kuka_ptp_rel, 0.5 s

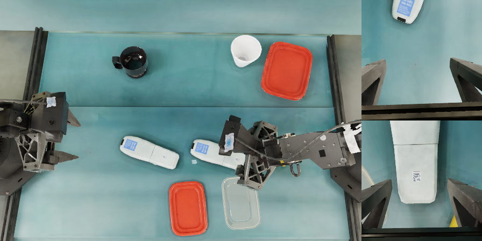R joints 4 -1 46 -13 30 31, 0 -143 37, 8 27 -96, 95 -30 0, 58. L joints 2 -44 56 0 50 0, 10 240 157, 2 -46 -89, -100 -4 1, 66. Camera -144 7 835, 29 1 -96, 2 -100 0

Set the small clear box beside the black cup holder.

R: PTP_REL {A1 0.49, A2 -0.81, A3 -0.26, A4 -0.44, A5 1.26, A6 -44.94}
R: GRIP(59.1)
L: GRIP(66.5)
